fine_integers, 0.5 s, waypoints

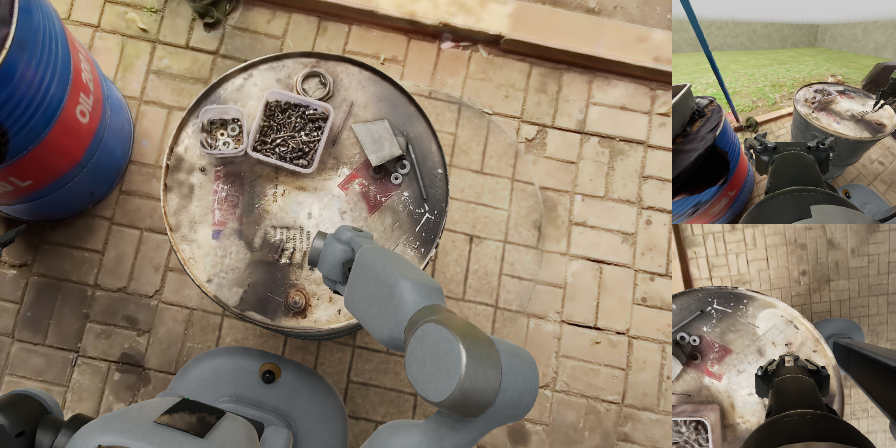R 382 -138 13, 0 0 -100, -100 0 0, 17. L 299 466 185, 76 -31 -57, -37 -93 1, 102. Camera 237 -169 1327, 18 6 -98, 31 -95 0
38210,-13772,1333,22160,-22243,-39,1675,29940,46601,18530,25917,-4851,13433,10178

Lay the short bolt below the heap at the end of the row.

38338,-13883,1346,22208,-22305,25,3175,29940,46601,18530,25917,-4851,13433,10180
